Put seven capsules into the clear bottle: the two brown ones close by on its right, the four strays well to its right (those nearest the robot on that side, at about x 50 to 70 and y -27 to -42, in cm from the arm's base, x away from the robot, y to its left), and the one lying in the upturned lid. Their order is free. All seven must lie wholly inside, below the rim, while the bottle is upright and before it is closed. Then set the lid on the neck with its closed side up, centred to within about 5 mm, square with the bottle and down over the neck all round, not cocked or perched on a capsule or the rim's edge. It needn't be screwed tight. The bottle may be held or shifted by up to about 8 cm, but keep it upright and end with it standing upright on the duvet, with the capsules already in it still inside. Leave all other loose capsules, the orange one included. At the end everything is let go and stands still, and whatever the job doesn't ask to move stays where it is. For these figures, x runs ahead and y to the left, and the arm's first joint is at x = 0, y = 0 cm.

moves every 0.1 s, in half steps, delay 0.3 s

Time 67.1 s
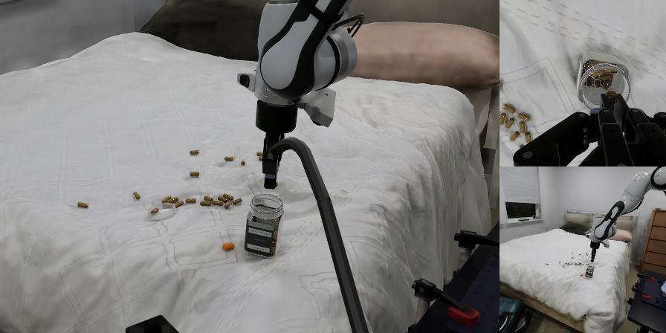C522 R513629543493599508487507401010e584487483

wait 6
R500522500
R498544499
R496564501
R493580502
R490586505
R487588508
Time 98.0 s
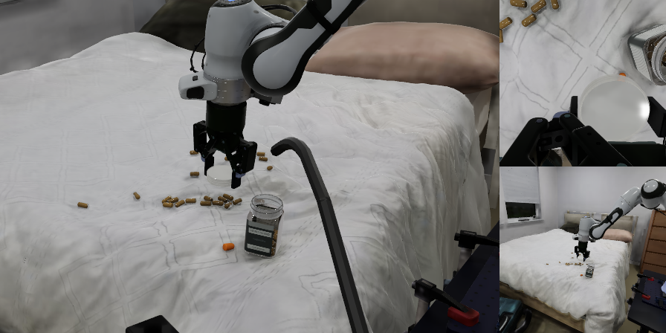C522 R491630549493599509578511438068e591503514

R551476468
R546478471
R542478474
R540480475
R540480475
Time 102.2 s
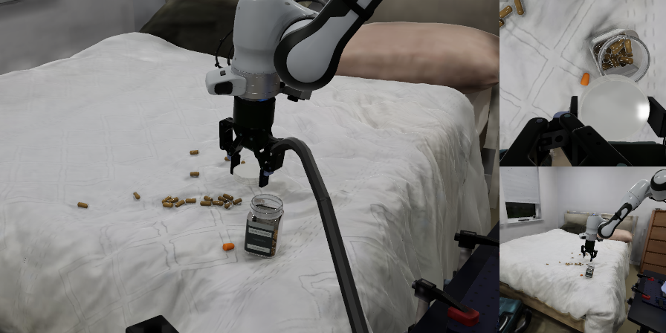C522 R503626541493599508578510438068e598492508

R522516503501500503490
R523514501
R525514502
R527514503
R524512504
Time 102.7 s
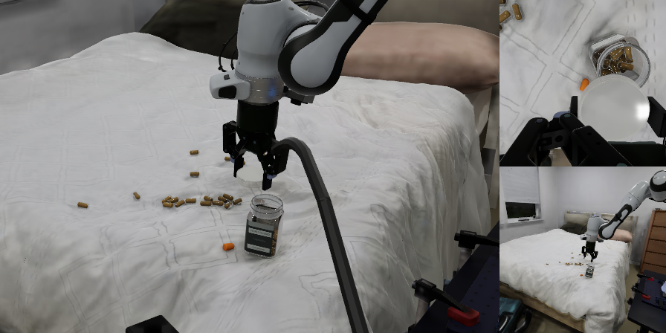C522 R505628542493599508578511438068e598493508

R524514504501500503490
R524514504
R525514502
R527514503
R527514503501500503490
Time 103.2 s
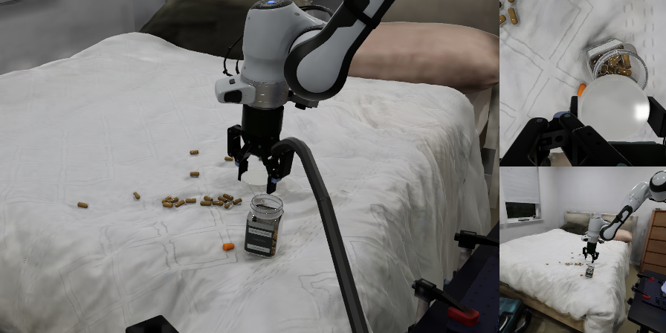C522 R507631543493599509578511438068e599493509

R525512502
R523514501
R523516501501502503490
R518514502
R516516501
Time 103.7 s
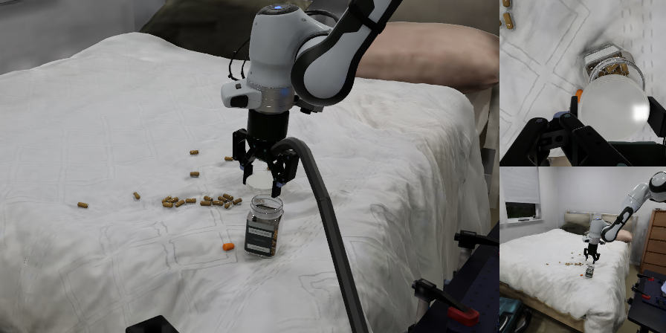C522 R509633544492599509578512439068e599494510

R513518500
R511516499
R509518499
R507518498
R506518500
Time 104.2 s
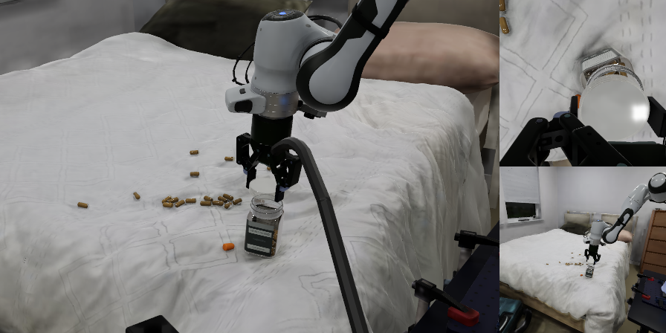C522 R511636545492599509578512438068e599495511

R504518499
R503520503
R501518503
R501518504
R498518506
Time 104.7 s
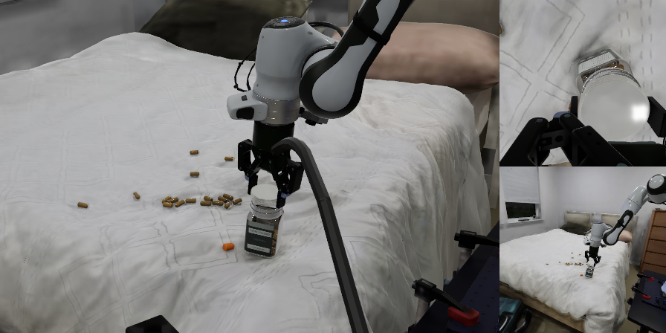C522 R511639544492599509578512438068e598496512

R497518508
R497518508
R497520508
R500500500500500500490
hold
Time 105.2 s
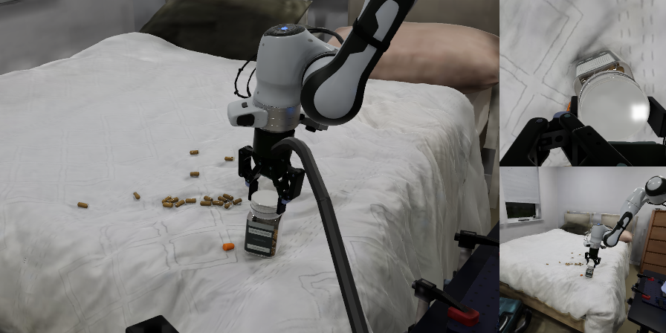C522 R512642544492599509578512438068e597498513

R502498501
R503496499
R504496499
R504494499
R505492497
R505492497
R509488499
R513484498501500503490
R513484498501514503490
R513486498499528504490
R515486499499538504490
R515486499499544504490
R515486499499546504490
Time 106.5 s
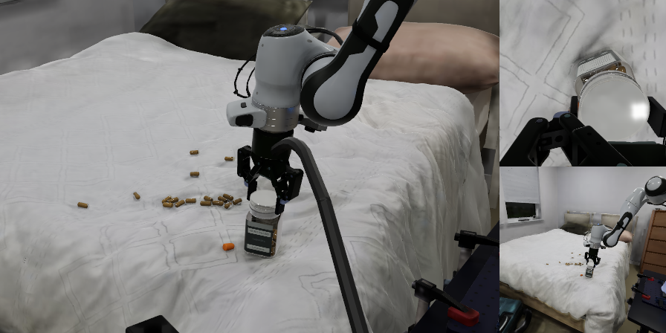C522 R511642544491599509576513436068e597498513

R515486499499548504490
R516486497499548504490
R516486497499548504490
R515488499499548504490
R515488499499548504490
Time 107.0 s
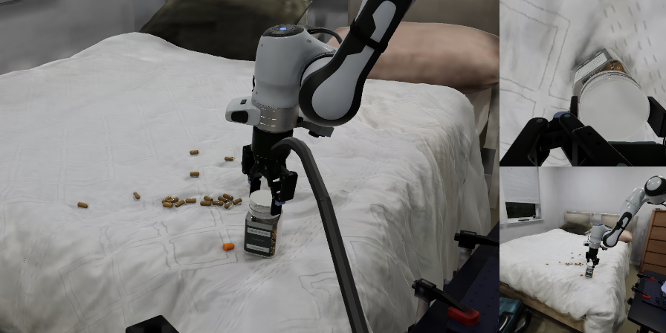C522 R511642545492599509556512418068e596497512

R517492499499536504490
R517496499499522502490
R517498499501512503490
R517500499502508501490
R515504499
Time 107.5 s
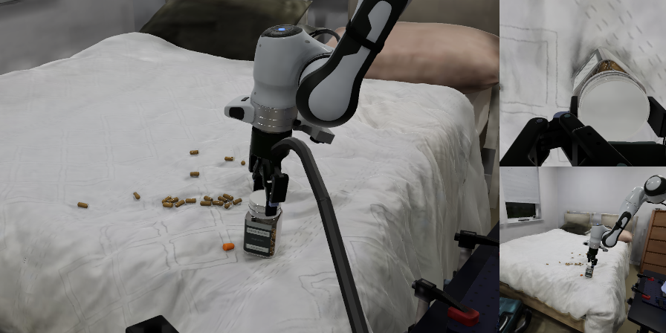C522 R511642545492599510533512407068e594497510

R515506499
R500500500500500500490
hold
R502498501
R503498499
